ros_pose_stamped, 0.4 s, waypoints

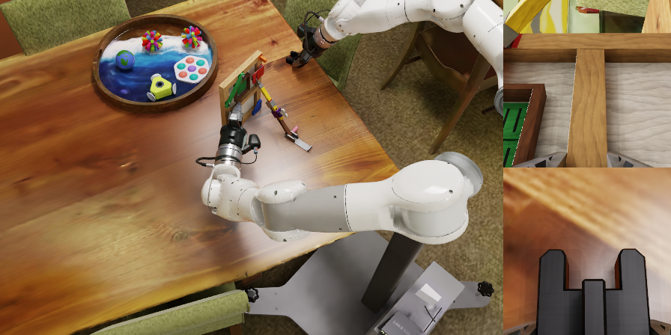R 666 -236 12, 48 12 -87, 25 -97 1, 46. L 607 111 110, 59 -80 4, 5 -1 -100, 18. Camera -33 693 1204, 36 -36 -86, -71 -70 0
right_pose: {position: {x: 0.6660, y: -0.2359, z: 0.0125}, orientation: {x: -0.959, y: -0.124, z: -0.254, w: 0.030}}
right_gripper: {position: 0.0460}
left_pose: {position: {x: 0.6072, y: 0.1111, z: 0.1098}, orientation: {x: -0.207, y: 0.662, z: -0.681, w: 0.235}}
left_gripper: {position: 0.0176}

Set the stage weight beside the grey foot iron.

right_pose: {position: {x: 0.6604, y: -0.2332, z: 0.0406}, orientation: {x: -0.959, y: -0.125, z: -0.253, w: 0.030}}
right_gripper: {position: 0.0015}
left_pose: {position: {x: 0.6072, y: 0.1111, z: 0.1098}, orientation: {x: -0.207, y: 0.662, z: -0.680, w: 0.235}}
left_gripper: {position: 0.0000}
